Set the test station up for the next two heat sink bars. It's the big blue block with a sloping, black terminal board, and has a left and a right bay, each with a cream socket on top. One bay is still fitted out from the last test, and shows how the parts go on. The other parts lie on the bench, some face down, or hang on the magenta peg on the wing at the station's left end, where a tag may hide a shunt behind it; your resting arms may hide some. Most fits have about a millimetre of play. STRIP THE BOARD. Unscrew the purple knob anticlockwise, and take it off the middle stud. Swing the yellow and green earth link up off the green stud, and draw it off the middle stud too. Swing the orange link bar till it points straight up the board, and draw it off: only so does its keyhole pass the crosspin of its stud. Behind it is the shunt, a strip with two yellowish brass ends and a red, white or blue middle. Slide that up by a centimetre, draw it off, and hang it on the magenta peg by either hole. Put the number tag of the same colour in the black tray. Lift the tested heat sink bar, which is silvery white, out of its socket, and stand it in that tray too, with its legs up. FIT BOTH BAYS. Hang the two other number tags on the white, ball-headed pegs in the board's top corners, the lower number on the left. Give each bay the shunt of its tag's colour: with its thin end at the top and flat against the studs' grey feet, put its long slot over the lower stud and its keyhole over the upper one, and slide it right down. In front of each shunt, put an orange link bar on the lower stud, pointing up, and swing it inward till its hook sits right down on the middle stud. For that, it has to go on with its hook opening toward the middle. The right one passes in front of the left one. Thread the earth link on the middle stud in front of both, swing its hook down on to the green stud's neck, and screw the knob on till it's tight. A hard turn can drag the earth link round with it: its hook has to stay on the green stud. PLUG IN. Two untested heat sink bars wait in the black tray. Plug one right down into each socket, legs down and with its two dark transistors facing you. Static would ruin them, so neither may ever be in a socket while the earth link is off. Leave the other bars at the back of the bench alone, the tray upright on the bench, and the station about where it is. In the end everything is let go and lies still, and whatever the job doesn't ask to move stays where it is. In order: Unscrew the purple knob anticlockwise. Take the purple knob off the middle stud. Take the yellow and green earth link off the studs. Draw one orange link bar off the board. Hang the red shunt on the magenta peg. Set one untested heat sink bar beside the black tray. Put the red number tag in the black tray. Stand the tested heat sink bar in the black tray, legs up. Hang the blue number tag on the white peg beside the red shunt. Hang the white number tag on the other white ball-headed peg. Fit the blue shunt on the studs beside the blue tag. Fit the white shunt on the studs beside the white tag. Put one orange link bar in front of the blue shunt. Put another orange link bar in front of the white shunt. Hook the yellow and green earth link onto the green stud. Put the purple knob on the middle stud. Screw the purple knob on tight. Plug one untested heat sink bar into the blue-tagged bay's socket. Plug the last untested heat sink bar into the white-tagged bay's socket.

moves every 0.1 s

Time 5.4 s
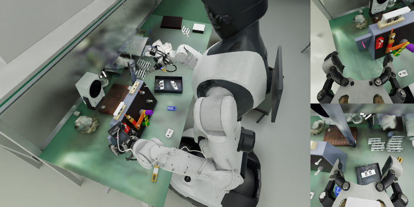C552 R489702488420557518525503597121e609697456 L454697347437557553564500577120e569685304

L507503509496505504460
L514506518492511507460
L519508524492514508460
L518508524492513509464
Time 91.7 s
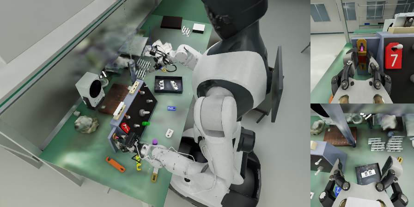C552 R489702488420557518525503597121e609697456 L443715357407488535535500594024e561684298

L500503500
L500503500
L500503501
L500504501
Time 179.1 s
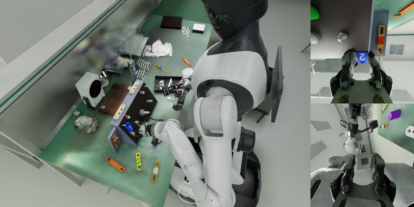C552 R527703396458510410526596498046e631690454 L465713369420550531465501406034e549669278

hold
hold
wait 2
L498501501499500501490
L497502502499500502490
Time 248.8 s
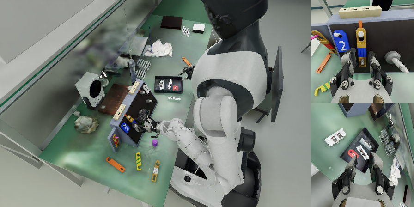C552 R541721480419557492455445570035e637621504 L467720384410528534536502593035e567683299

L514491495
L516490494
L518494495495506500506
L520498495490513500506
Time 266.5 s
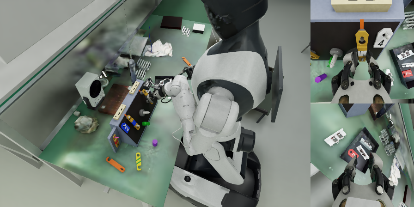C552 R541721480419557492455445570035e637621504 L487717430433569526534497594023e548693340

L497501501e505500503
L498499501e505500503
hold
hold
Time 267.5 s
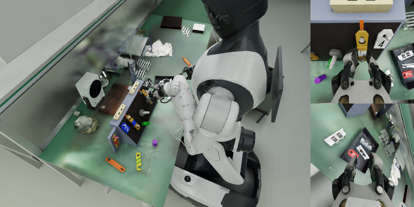C552 R541721480419557492455445570035e637621504 L486717430433569526534497594023e549693340

L497501501e505500503
L497501501e505500503
L499502500
L498502500
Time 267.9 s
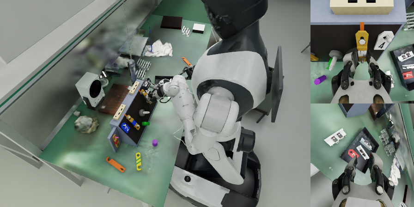C552 R541721480419557492455445570035e637621504 L485717430432569526534497594023e550693341

L498502501
L497502501
L497501501
L498500501
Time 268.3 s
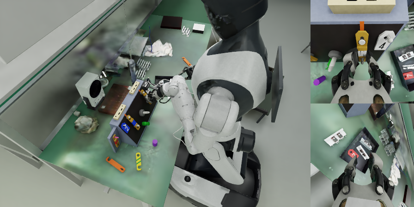C552 R541721480419557492455445570035e637621504 L484718430433569526534497594023e550693341

L500500500
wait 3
L500501500
L501502500
L501502499
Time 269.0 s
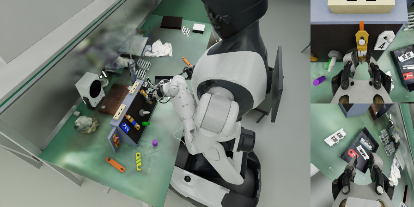C552 R541721480419557492455445570035e637621504 L484718430432569526534497594023e550693341

L501503499
L502504499
L502505499
L502505499
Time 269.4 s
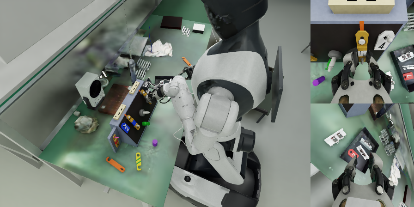C552 R541721480419557492455445570035e637621504 L485718430432568526533497594023e550693341

L503506498
L503507498
L503507498
L503507499
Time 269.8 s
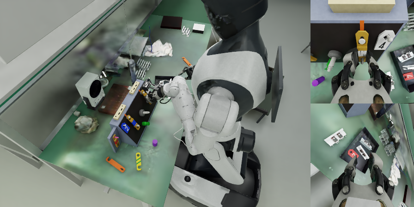C552 R541721480419557492455445570035e637621504 L485719430432568527533497594023e551693340

L503506499
L502505499
L502504499
L502504499
L502504499
L501503499
L501503499
L501503499
L501502499
L501502499500500500490
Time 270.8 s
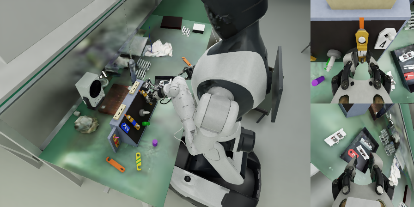C552 R541721480419557492455445570035e637621504 L485720430432568526534497594023e551693340

L501503499
Re500500500 L501503499e494500496
hold
hold
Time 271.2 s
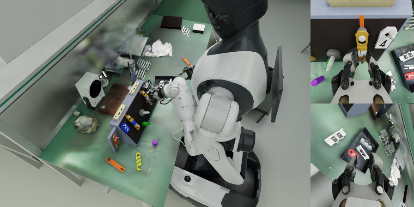C552 R541721480419557492455445570035e637621504 L485720430432568526534497594023e550693339

hold
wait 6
L501501500500500500514
L501501500500500500513
L500501500500500500510
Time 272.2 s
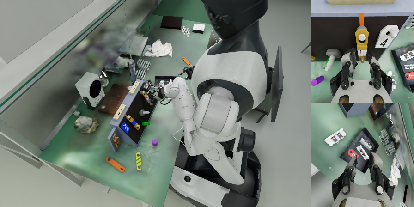C552 R541721480419557492455445570035e637621504 L486721430432569526534497594034e549693339

hold
hold
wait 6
L502496499500500499500
L504492498499500498500
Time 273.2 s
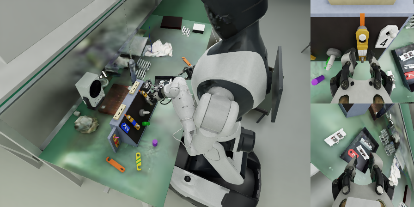C552 R541721480419557492455445570035e637621504 L486720429433569526533498594035e549693339

L506488498498500495500
L507485499498500492500
L503485497506501492508
L500487494514503492508
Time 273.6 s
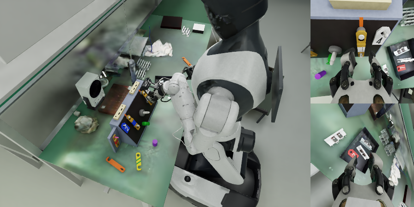C552 R541721480419557492455445570035e637621504 L489715429442575531535489593040e550693339

L495488481515503492505e525501475
L492485472515503493500e532499475
L492486466513501492500
L489487463509501494500
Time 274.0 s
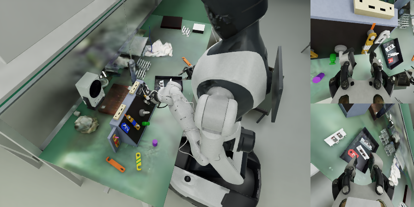C552 R541721480419557492455445570035e637621504 L487709419452573549538467586042e557693328

L488486465508502496500
L488487464506501497500
L487487464505501497500
L488488465505501497500
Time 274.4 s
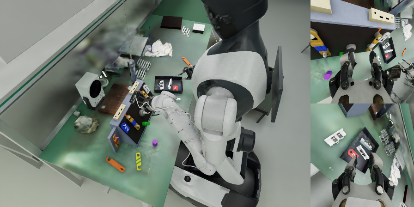C552 R541721480419557492455445570035e637621504 L483703406459570558539456581042e559692319

L487488463504501498500
L487489463503501498500
L486489463503501498500e493494474
L486491464503501497500e490492470
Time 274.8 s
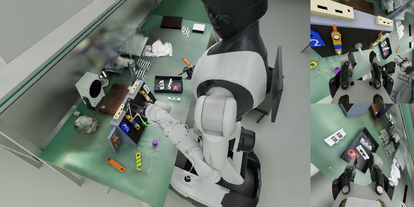C552 R541721480419557492455445570035e637621504 L479698393464568564539449576042e558690310

L484494462502502498500
L484496463503503498500
L483499462502502497500e492489473
L482501462501502497500e488486468
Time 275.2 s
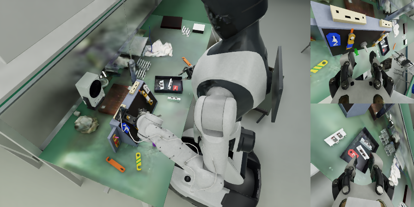C552 R541721480419557492455445570035e637621504 L473696380471565570541443571042e554686301

L482503462500503498500
L482505463500502498500
L482506464499502497500e487483473
L481506465499503498500e484478467
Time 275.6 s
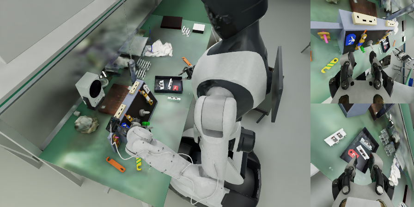C552 R541721480419557492455445570035e637621504 L467697366477565572543441568042e549681292

L481510463496503498500
L482512465496503498500
L482511468496503499500e484479477
L481513469495503499500e481473474
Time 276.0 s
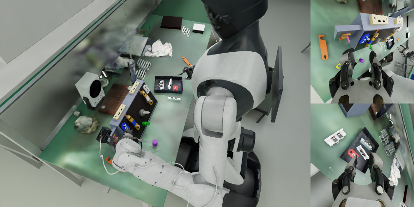C552 R541721480419557492455445570035e637621504 L459701353481569570546443568042e543674283

L482518468492504498500
L483519470492504498500
L482520474491503499500e478475484
L481523476490503499500e476471483
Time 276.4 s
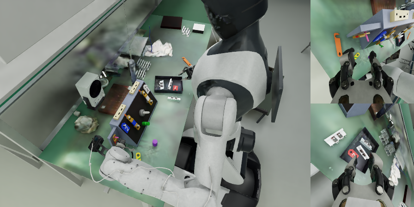C552 R541721480419557492455445570035e637621504 L452708342486577562549451572042e534665277

L484525476488504499500
L484527480487503499500
L483528484486503500500e475485500
L487522490489503500500e479485499
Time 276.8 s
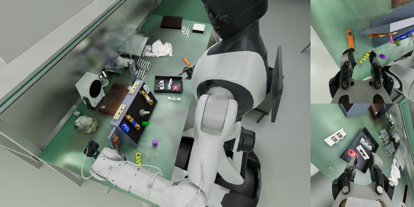C552 R541721480419557492455445570035e637621504 L445719335489587548552464578042e525659275

L489525492487503500500
L488531494484503500500
L492521499490502500500
L494518505492501500500
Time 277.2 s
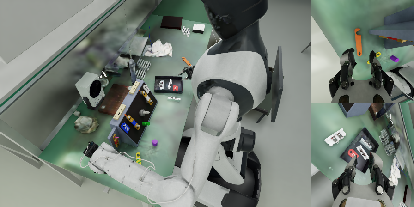C552 R541721480419557492455445570035e637621504 L441729332490595531554479581042e518659279

L494522503489501500500e484503512
L496521507490502499500e484502512
L497511503494501500500
L498509505496501500500
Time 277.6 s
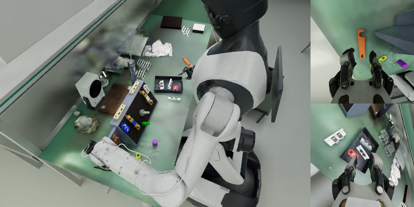C552 R541721480419557492455445570035e637621504 L439736333490598519555489583042e513660283

L499511504494501500500
L500511506495500500500
L500509506496500500500e492499505
L500508504497501500500e492496504
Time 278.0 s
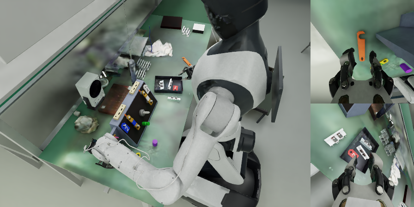C552 R541721480419557492455445570035e637621504 L439740335490599513556495583042e510661286

L499506502497501500500
L499505501497500500500
L499506503497500500500
L500506503497500499500
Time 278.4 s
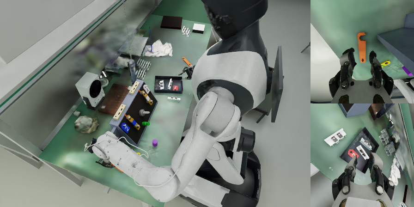C552 R541721480419557492455445570035e637621504 L438742335490599508556499583042e509661288

L500504503e494496502
L500502502e496495500
hold
hold
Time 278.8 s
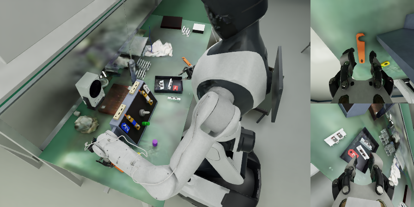C552 R541721480419557492455445570035e637621504 L438743336490599508556499583042e507661288

hold
L500503499
L500505498
L500506499
L501507500
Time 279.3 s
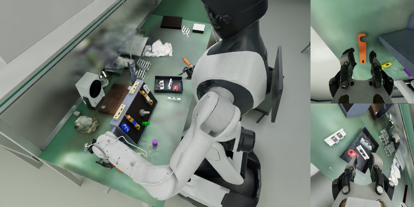C552 R541721480419557492455445570035e637621504 L438744335490599507556500583042e507661288

L501506501
L501506500
L501507500e497497500
L501507500e496497500
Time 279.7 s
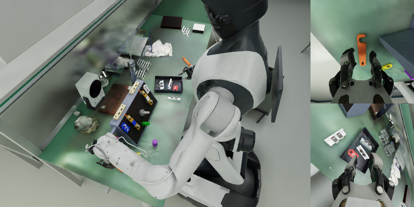C552 R541721480419557492455445570035e637621504 L438747335490599508556499583042e507661289

L499506498
L499505499
L501504501
L501503502
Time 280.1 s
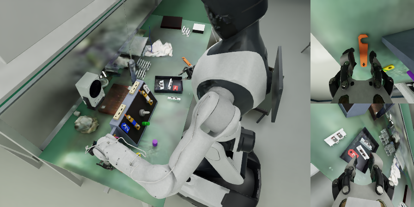C552 R541721480419557492455445570035e637621504 L438748334490599507556499583042e507661289

L501505502
L501507502
L501505502
L501504501
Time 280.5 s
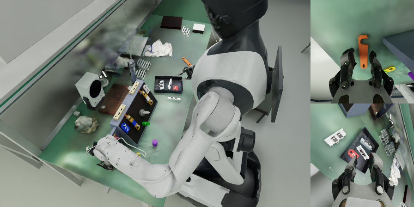C552 R541721480419557492455445570035e637621504 L438750334490599507556499583042e507661290

L501504502
L501504502
L501503502
L501503501
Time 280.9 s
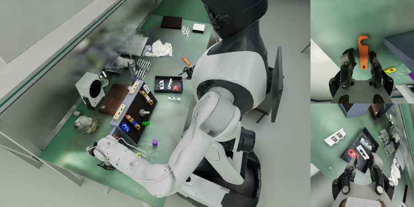C552 R541721480419557492455445570035e637621504 L438751334490599507556499583042e507662290

L501502502
L501503502
L501503502
L501502502e497497500
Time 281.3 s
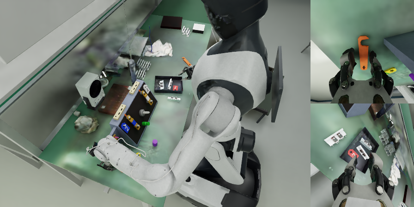C552 R541721480419557492455445570035e637621504 L437751335490599507556499583042e506662290

L500500500
L500500500
hold
hold
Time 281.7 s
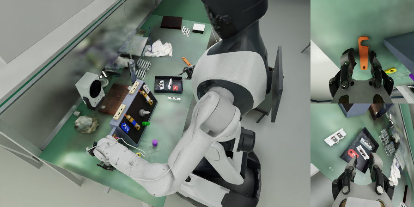C552 R541721480419557492455445570035e637621504 L437751334490599507556500583042e506661290

hold
L501499501
L501499501500500500460
L500500501500500500460
L500500501500500500472
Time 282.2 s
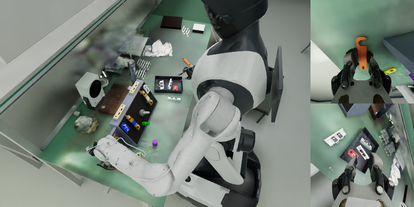C552 R541721480419557492455445570035e637621504 L437751335490599507556499583025e506661290

L500500500500500500477
L500500500500500500477
L500500500500500500477
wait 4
L500497500
L500494500
L500487500
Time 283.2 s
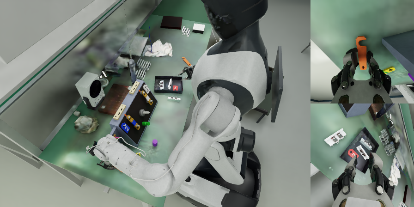C552 R541721480419557492455445570035e637621504 L438750335491599507556499583025e506660290

L499481499
L495465495500499501490
L491452491500498502490
L486445489499498503490
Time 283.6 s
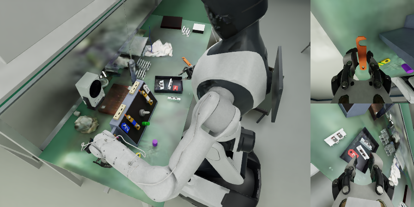C552 R541721480419557492455445570035e637621504 L436735333490599507554500584025e506654285

L487445489
L487445490500498502490
L487445489500498503490
L490445493499498504490e497472490
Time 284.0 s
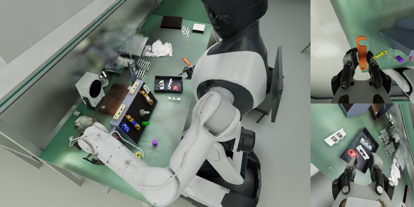C552 R541721480419557492455445570035e637621504 L432714329488599506552501585025e505646281

L493444496499497504490e497472491
L501446506499496506490
L507449516499495508490
L513463524500496508490
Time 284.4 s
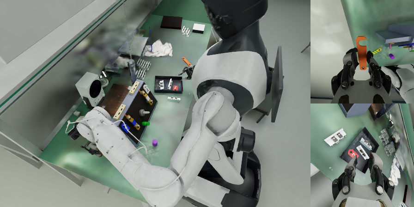C552 R541721480419557492455445570035e637621504 L434694332480598503545506589025e505637278

L515475526500497509490
L517481525500498509490e502484495
L518488527501499510490e503483494
L519494527502498512490
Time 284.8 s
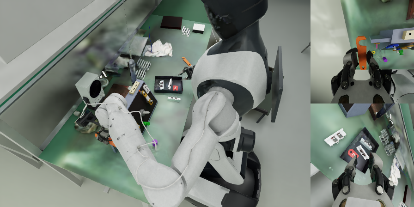C552 R541721480419557492455445570035e637621504 L440687343466594504540511591025e505633276

L521498528502499511490
L522503528503500511490
L522508530505500512490
L521509525504501510490
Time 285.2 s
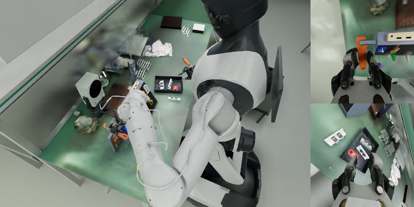C552 R541721480419557492455445570035e637621504 L448688355450586508536513593025e507635276

L521511524504502510490
L520513526506501512490
L519513521505501508490
L522518520507500507490
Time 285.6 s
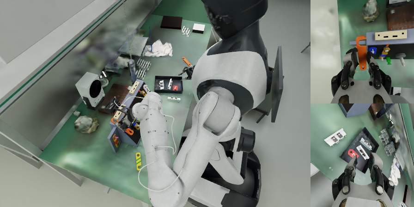C552 R541721480419557492455445570035e637621504 L453691363438577513535512593025e509646278

L521518523508501512490
L520516517505501506490
L519518516505501506490e532533507
L515516521508501512490e542536508
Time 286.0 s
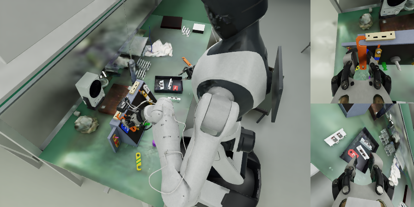C552 R541721480419557492455445570035e637621504 L459695372424561522534510594025e522665281

L518518514506501505490
L515517510504501505490
L510512512506501509490e540520507
L514518512505501506490e547521509
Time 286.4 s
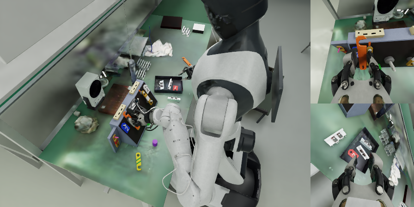C552 R541721480419557492455445570035e637621504 L464700378418549528536506593025e536673284

L509513505503500502490
L507510504503500503490
L505506505503500505490e531509508
L507510505502501503490e535510511
